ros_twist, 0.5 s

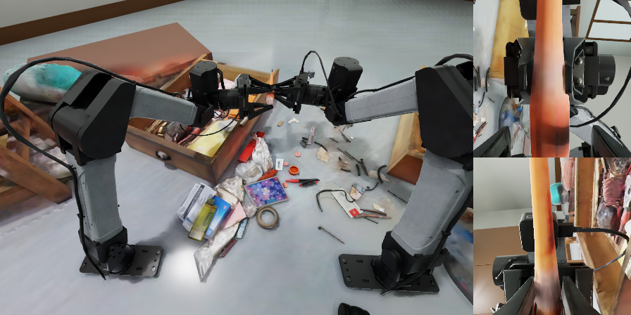R 438 -70 216, 26 97 -2, -7 0 -100, 20. L 397 -55 219, 9 -100 -3, 8 -2 100, 57. Camera -82 -2 555, 61 7 -79, 5 -100 -5

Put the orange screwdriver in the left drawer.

right_twist: {linear: {x: 0.000, y: 0.000, z: 0.001}, angular: {x: 0.00, y: 0.00, z: 0.00}}
right_gripper: {position: 0.000}
left_twist: {linear: {x: 0.000, y: 0.000, z: 0.000}, angular: {x: 0.00, y: 0.00, z: 0.00}}
left_gripper: {position: 0.000}
